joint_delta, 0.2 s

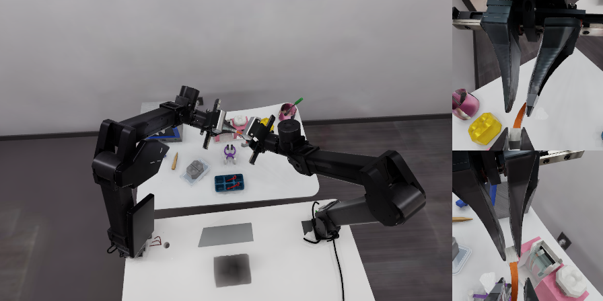R joints 28 78 28 28 -22 -27, 315 -78 210, 59 72 -36, 81 -53 27, 14. L joints -27 114 80 -22 61 78, 330 -40 216, -19 -90 -39, -87 34 -36, 8. Camera -115 12 931, 46 -3 -89, -10 -100 -2

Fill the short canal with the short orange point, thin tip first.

R491485492483485497501 L500499498503503498492
